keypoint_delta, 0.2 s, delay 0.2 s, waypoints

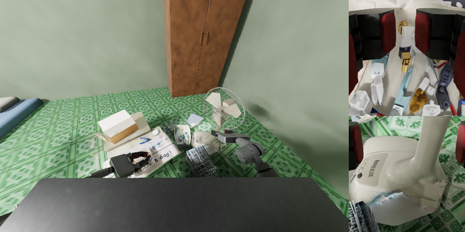R 422 772 558, 3 68 73, 100 -2 -2, 106. L -253 888 379, 62 56 55, 68 -2 -74, 30. Base. Camera 923, -1 70 71, 100 1 0

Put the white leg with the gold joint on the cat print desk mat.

R500499500500500501500500501 L498505498488503512509502489 B500500500
